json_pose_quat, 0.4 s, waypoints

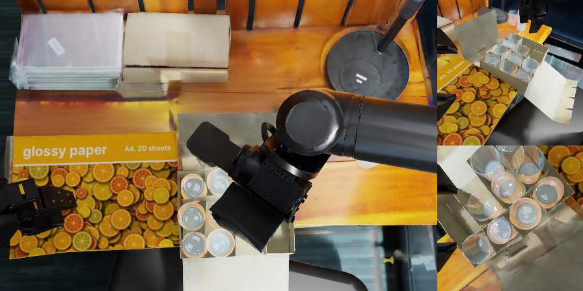R 267 -30 136, -2 -7 -100, 85 -52 2, 55. L 224 284 193, 23 -69 -69, -47 55 -70, 49. Camera 156 39 990, 23 2 -97, 9 -100 0
{"right": {"position": [0.267, -0.030, 0.136], "rotation": [0.028, 0.872, 0.487, -0.026], "gripper": 0.055}, "left": {"position": [0.224, 0.284, 0.193], "rotation": [0.008, -0.268, 0.879, -0.394], "gripper": 0.049}}

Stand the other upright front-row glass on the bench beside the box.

{"right": {"position": [0.206, 0.027, 0.123], "rotation": [0.005, 0.882, 0.470, -0.002]}}
